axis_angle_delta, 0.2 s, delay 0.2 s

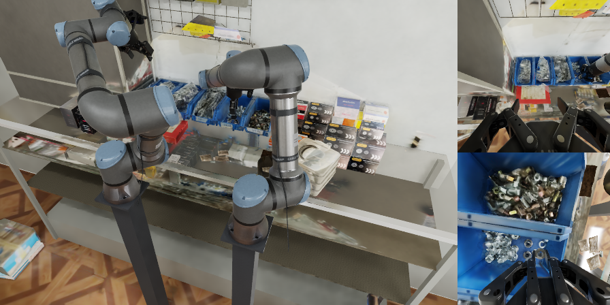R 550 -30 111, 0 -1 -100, -98 -18 0, 25. L 383 333 421, 49 -2 -87, 0 -100 2, 87. Camera -696 -447 978, 72 26 -65, 34 -94 0

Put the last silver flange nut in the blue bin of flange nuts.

right position: 0.8 -0.1 -2.4; rotation: 0.55 -0.50 -0.67 0.1; gripper: 3.7
